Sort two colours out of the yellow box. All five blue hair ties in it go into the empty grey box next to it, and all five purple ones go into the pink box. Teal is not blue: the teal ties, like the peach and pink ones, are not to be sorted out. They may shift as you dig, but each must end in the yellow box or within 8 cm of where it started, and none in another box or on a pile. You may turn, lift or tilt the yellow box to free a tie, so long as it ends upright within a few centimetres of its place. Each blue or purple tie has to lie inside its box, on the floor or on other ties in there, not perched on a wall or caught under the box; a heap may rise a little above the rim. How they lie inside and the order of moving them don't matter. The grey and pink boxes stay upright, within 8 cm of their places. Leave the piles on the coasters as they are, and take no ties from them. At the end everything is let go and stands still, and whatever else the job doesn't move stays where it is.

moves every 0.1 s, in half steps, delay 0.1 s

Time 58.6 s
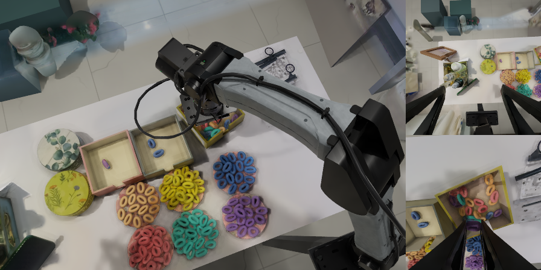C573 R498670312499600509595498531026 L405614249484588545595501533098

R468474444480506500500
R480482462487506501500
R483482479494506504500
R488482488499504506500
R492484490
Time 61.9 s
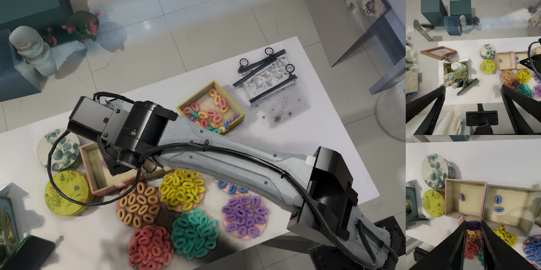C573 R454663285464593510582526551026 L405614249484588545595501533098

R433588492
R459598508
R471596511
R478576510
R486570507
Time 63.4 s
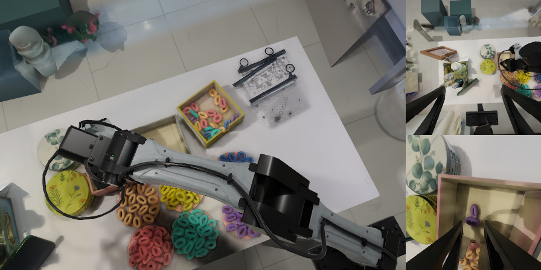C573 R445684285464593510582526552038 L405614249484588545595501533098

R495488502
R497492503
R497496501
R497496501
hold
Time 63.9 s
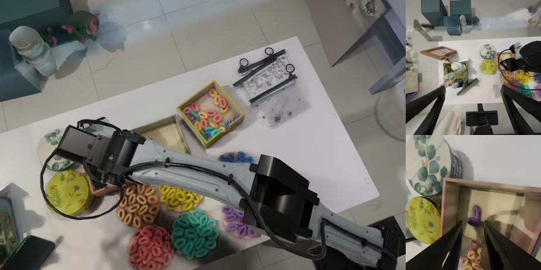C573 R444683285463592511581526552038 L405614249484588545595501533098

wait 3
R505476498
R511454496
R525418498
R536384503
R565382536508494501495
R590394569515490500495
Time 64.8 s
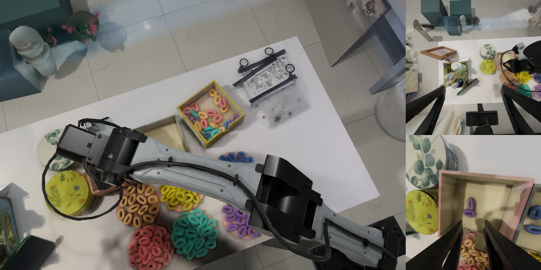C573 R449675284467594510582523552036 L405614249484588545595501533098

R623434593518484490494
R639476606519482482494
R641500601520478476494
R639500591518474475494
R629492584519472478494
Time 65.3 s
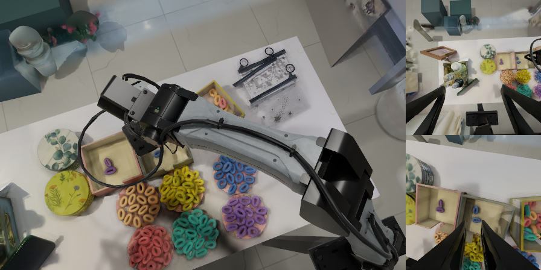C573 R474670304476596516580511559025 L405614249484588545595501533098

R621484581518472480494
R599504567514476482494
R581528554509480484494
R554528526503484488494
R534516507500488491500
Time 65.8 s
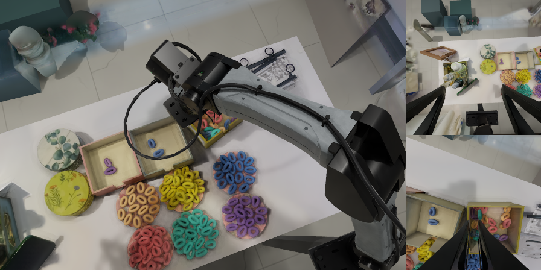C573 R491673319483596522575499566015 L405614249484588545595501533098

R518526499499490493500
R515544500497494492500
R516554498493496490500
R521564496492498488500
R522554495492498488500
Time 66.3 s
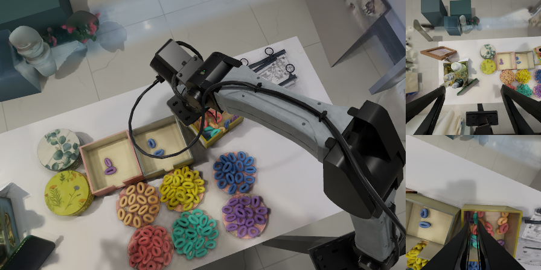C573 R490677320482596522573498568014 L405614249484588545595501533098

R523538493493498490500
R523528493495498491500
R523526493494498493500
R523526493494498493500
R523524493494498493500
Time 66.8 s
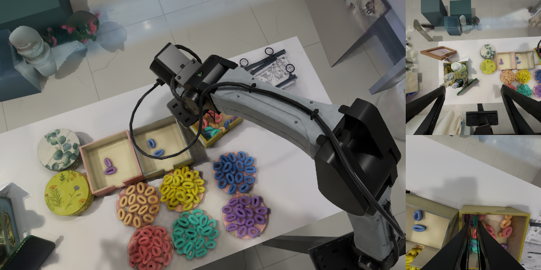C573 R490679320484596521573497568014 L405614249484588545595501533098

R516518494496498494500
R510510498
R507506499
R504506500
R503504499
